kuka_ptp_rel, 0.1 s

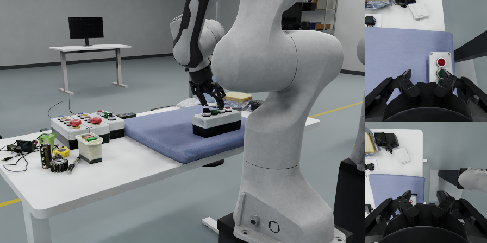R joints 0 -40 0 -153 -1 113 44, 335 -254 315, 0 -1 -100, -100 -2 0, 85. L joints -19 18 -8 -126 -37 145 49, 492 -59 126, -6 -40 -91, -100 2 6, 85. Camera -409 811 425, 75 -61 -28, -63 -78 0

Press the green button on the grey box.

L: PTP_REL {A1 0.02, A2 0.07, A3 -0.04, A4 -0.09, A5 -0.10, A6 0.13, A7 0.14}
L: GRIP(85.0)
